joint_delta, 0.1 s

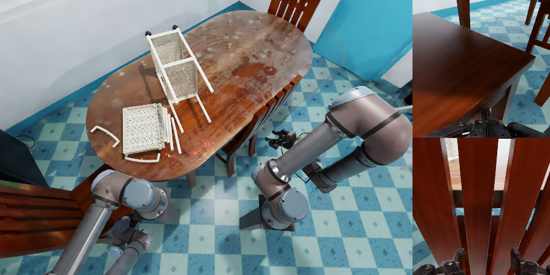R joints 35 -54 146 -163 -32 69, 455 -326 -40, 59 63 -50, 73 -68 -1, 64. L joints 75 -180 -129 -8 78 -11, -8 503 -382, 74 3 -68, 4 -100 0, 0. Camera -146 44 1021, 46 2 -89, 7 -100 2

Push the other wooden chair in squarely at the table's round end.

R500500500500500500499 L477493495498492496501
